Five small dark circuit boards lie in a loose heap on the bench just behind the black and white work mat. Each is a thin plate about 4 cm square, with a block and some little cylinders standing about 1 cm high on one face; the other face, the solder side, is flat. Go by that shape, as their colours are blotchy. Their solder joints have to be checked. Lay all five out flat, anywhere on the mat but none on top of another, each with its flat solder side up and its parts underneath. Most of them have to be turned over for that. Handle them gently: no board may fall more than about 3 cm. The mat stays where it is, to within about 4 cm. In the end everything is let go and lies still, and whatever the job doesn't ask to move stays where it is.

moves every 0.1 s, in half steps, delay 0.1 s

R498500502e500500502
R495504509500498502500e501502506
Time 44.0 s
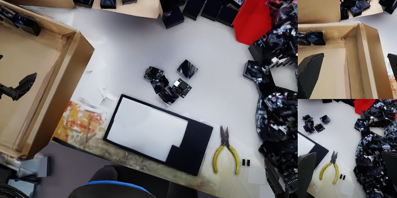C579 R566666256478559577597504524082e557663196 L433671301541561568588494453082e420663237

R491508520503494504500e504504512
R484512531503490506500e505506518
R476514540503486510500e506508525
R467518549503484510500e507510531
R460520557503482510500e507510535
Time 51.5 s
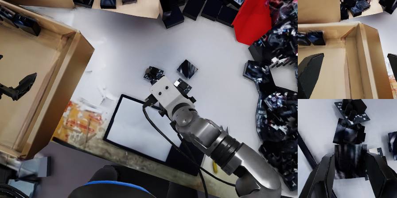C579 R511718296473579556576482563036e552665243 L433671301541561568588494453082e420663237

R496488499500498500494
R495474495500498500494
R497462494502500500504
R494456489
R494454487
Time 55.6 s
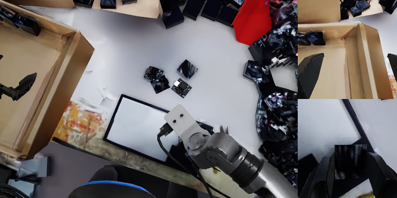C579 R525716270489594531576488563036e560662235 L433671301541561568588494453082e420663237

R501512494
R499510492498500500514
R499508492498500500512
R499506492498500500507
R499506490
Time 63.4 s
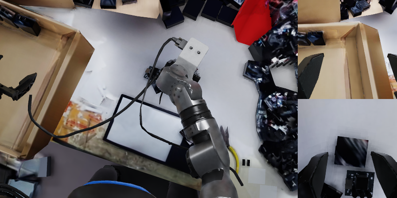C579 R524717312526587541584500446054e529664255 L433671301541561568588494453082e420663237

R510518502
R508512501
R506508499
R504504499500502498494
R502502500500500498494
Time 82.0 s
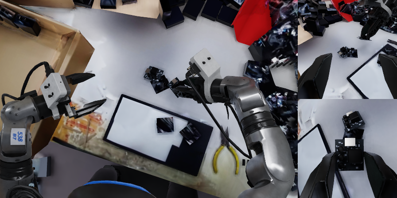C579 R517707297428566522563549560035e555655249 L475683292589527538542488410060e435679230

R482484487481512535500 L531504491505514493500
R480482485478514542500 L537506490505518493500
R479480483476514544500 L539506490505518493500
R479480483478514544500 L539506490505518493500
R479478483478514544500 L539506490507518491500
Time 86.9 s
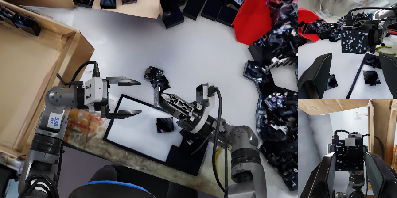C579 R505688288416478549473596498035e549672234 L496688287600507503503497400060e443680240

R491498493 L506496497
R493498493 L504496497
R493498493 L502496500
R491498493
R491498493
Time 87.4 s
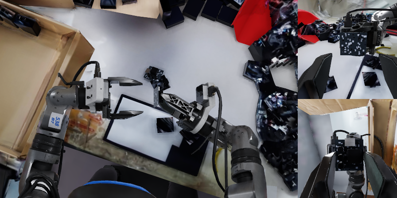C579 R505688288416478549473596498035e549672234 L497687287600506502502498400060e443680241

R493498493
R491498493
R491498493
R493498493 L508500501
R493498493 L516500502500502498500
R493498493 L527500502500504498500
R491498493 L531502503
R491498493 L523504503
R493498493 L521508503502504502500
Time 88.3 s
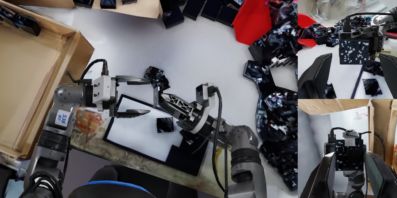C579 R505688288416478549473596498035e549672234 L502686287600504500500498400060e445680242

R493500493 L525508502
R493500493 L522508501
R493502493 L516508500
R493502495 L508506501
R495502495 L506504499
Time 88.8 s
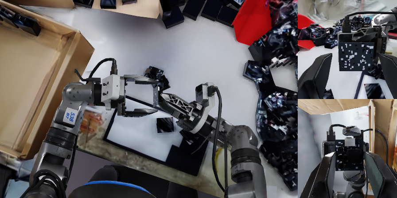C579 R504687288416477549473596498035e549672234 L506687288600504498498498400060e448680244

R495502493e491508493 L502502500500500500494
R493500493e491508493 L502502500500500500494
R495502495 L502502500500500500487
R497502494 L502500500502500502487
R495502495 L502500500502500502487
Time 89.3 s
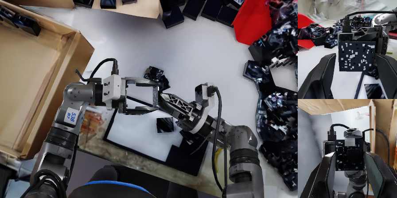C579 R504687288416477549472596498035e548673234 L506688288600504498498498400047e448680244

R495502495 L502500500502500502487
R495504495 L502502500502500502488
R495502495 L500502500502500502494
R495502495 L500500500502500502494
R493502495 L500500500502500502494
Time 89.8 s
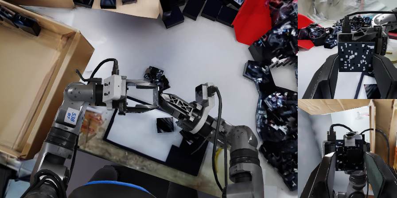C579 R504687288416477549472596498035e548673234 L506688288600504498498498400040e448680244

R493502495 L500500500502500502504
R493502495
R495502495 L502500500
R495502495498498500515
R495502495498498500515
R495502495498498500510
R497502494
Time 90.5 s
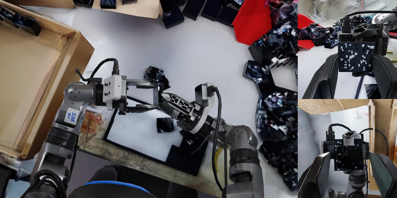C579 R504687288416477549473596497048e548673234 L506688288600505498498499400040e448680244

R499502494 L498500500
R499500496
R503502495 L492498501
R507504495 L488498502
R514508496500500500500 L479500497499502506500
R516512498503498495500 L471502494500502512500
R514510498503498493500 L475502494500500512500
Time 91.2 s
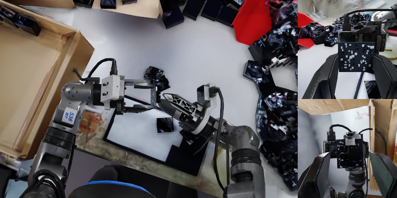C579 R506688288416477549472596497049e548672234 L505688288600507497497500400040e447680244

R510514500509494482500 L480506491501502520500
R506514501516490471500 L480512489503504532500
R505516503519488465500 L478522485504506540500
R505516503521488464500 L477524481504506540500
R501510504516490473500 L484520486502502528500
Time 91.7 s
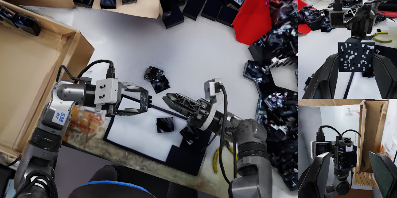C579 R508690289410487543489599506049e550669238 L499690285596528494493502400040e441678243

R501512504515490476500 L484520486502502526500
R501512506514490474500 L482522487502502528500
R503512506514492474500 L480522487502502528500
R505514505514492474500 L480524487502502528500
R501514508516490473500 L480526485502502530500
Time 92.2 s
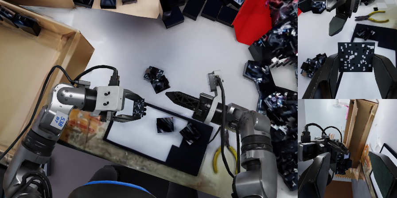C579 R509693290407501536507598517049e552666241 L496694282587548492489503401040e436675243

R501514510516490473500 L478526485502502530500
R503514510516492473500 L478526485502502530500
R503514510516492473500 L478528487502500530500
R502514512516492473500 L478526487502500530500
R502514512518492473500 L480526489504502530500
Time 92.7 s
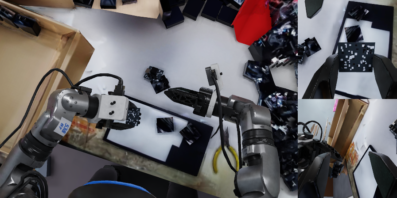C579 R509695292406515531524592530049e552664243 L492700277575566490485502401040e434673243

R502514512518492471500 L480526491505502532500
R502514514518492471500 L478528491504502530500
R500512514518490471500 L478528489505500532500
R502514514518490471500 L478530489505500532500
R502514514516492473500 L481526493505500532500
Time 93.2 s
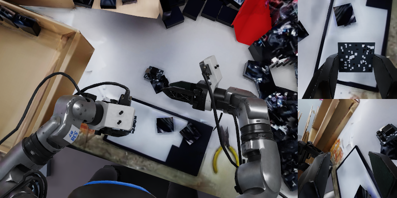C579 R510698295408530527539581543049e552663245 L489705274558581490481501402040e433672245

R502514514516492471500 L479528493505502532500
R502514516518492471500 L479530493505502532500
R500512514518490473500 L479528495504500530500
R500512514516492473500 L481526497504500530500
R500510512517492475500 L486524498504500528500
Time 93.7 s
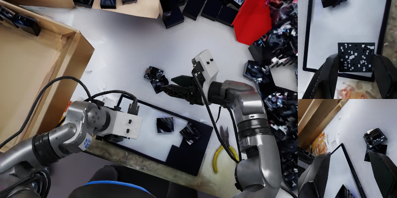C579 R510702298414544526551567554049e552661247 L486711271538592491477500403040e434671249

R500508512517492475500 L488522498504500528500
R500506512513494482500 L488518500503498522500
R500506512515492480500 L488518504504496516500
R500508514515492476500 L490518503501496510500
R498510512517490475500 L493516505503498508500e503496506
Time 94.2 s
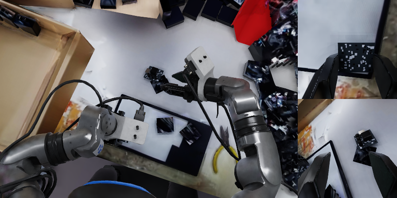C579 R510704300420554527557554562049e551660248 L485715269524597492475498403040e437670252

R500506510511494482500 L493510507503496506500e501494506
R497506509512494484500 L495506505
R495504509513494482500 L495508505
R496504511515492480500 L495506507
R498504510513492482500 L495506507
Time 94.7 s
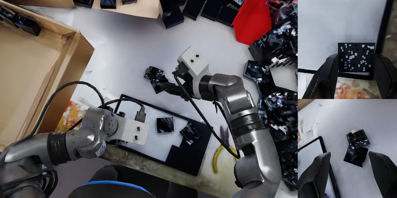C579 R510706302428564528561538570049e551660249 L484717270521598493475498403040e438670253

R500504510513494482500 L497506505
R497504509513494482500 L496504503
R495504509513492482500 L497502505
R497506509513494482500 L497502505
R497502507512494484500 L497502505
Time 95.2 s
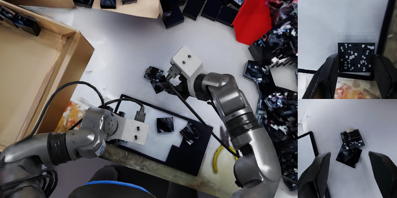C579 R511708303436570531562524575049e551660249 L484718270521598493475499403040e438670252

R495502507509496491500 L497502505
R497504505505496493500 L497502505
R499504508505498493500 L497500505
R497504509505498495500 L499500504
R497504509505498495500
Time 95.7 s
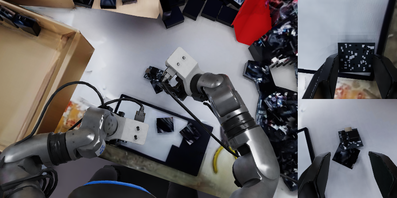C579 R510709304439573532561517578049e550660250 L484718270521598493475498403040e438670252

R499504508
R501500506
R499498506
R499496504
R499496504
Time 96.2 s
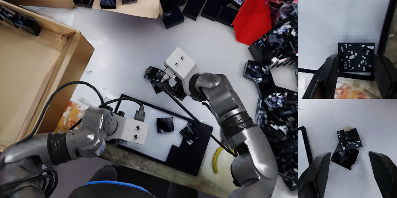C579 R510710304440573532561515578049e549660250 L484718270521598493476498403040e438670252

R499496504
R499496504
R499496504
R499498504
hold
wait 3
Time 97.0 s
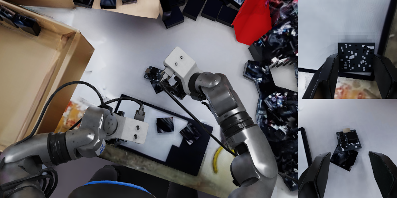C579 R510710305440573533560514578049e549660250 L484718270521598493476498403040e438670252

R496506503 L500502500
R493512505498502502500 L500504500
R489520508498504502500
R487526510498506502500 L500502500
R491520507
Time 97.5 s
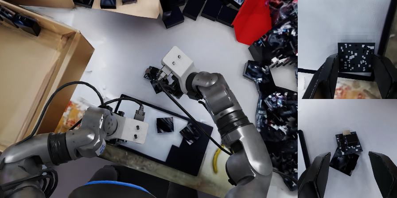C579 R508712306440573533561515578049e547661251 L483718270521598493477498403040e438670252

R493520509 L500500500500502500514
R489522510498500500500 L500500502500502500513
R489520508 L500500502502502500508
R497518505
R494518503
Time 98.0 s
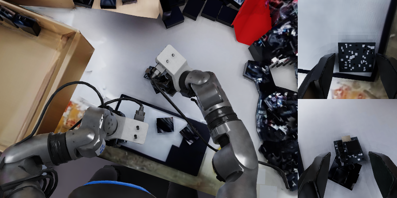C579 R505716308439572534562516577049e541662253 L483719270521598493476498403052e438670252

R490514503
R494514503
R498510500 L500488500500500498500
R500506498 L500478502501498496500
R500502498500500500494 L501472504503496491500
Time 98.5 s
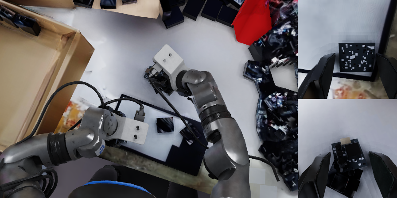C579 R503719309440572534563516576049e537662255 L484718270521597494476499403052e437670252

R498502498500498500494 L503470508504494487500
R498502498500498500487 L505472507505492481500
R500504498500500498487 L505474507507490477500
R500502498500500500487 L506474511508490474500
R498502498500498500487 L508470515510490472500
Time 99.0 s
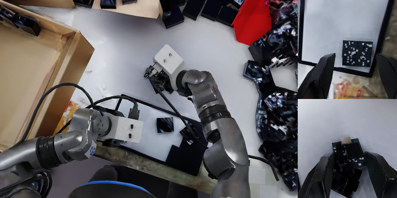C579 R503719309440572534563516576038e537662255 L484712271533594498482504402052e434670249

R499494496498498500494 L510470515510490472500
R501486496498500498494 L510468515510490472500
R497474494498500502494 L508472515511490476507
R495472491495502505504 L508474513509492478507
R497470490493502507500 L506478511507492481500
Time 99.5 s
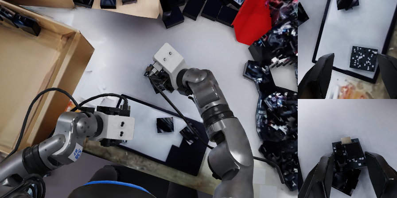C579 R504716309440572534562516577038e539661254 L486707273551586506491513401056e430672241

R496470488485506518500 L508476511507492479500
R496474486478510530500 L510474513509492476500
R498474484473512536500 L514470512510490474500
R500476484473514538500 L514470514510490472500
R504476483471514539500 L514470514508490473500
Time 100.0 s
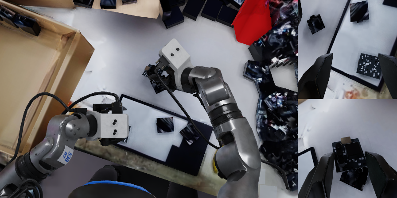C579 R503709307431566530563534570038e542660254 L487702275563576515501519402058e429674236

R501476482471514539500 L512472514508490473500
R503476479471514539500 L510474513508490473500
R501472480473514538500 L512474512508490473500
R503474477471514539500 L512474512508490473500
R501472478471514539500 L512476512508490474500
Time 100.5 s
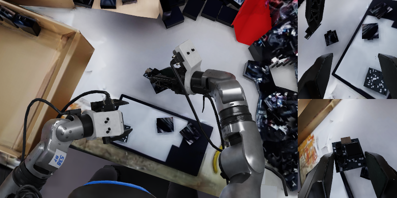C579 R503704303418551526556563554038e544660253 L490697278575560526514524404058e431676230

R501472478473514538500 L512478512508492474500
R503472477473514538500 L514478512508492473500
R501468478474512540500 L514480510506490473500
R501468478474512540500 L513480508506490473500
R503470477474512540500 L513482508506492475500
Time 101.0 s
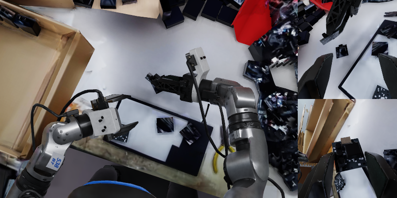C579 R503699299410533527541585534038e547662250 L492692282583543536527526407058e434679225

R503472477475512536500 L513484508506492475500
R502474484484508529500 L511488504505496481500
R502476486485508524500 L510490502504496483500
R502480488485508524500 L510490500504496483500
R502480486483508525500 L512492500503496481500
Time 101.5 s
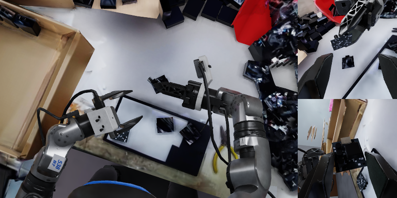C579 R503695296407519530525595519038e549664246 L494689284586530543536526410058e437680222

R502484490489506518500 L510494499502498486500
R500484490489504518500 L510494499502498488500
R500484490489506518500 L510496499500498488500
R502484488487506520500 L510496499500496486500
R500484488489506520500 L510496499500498486500
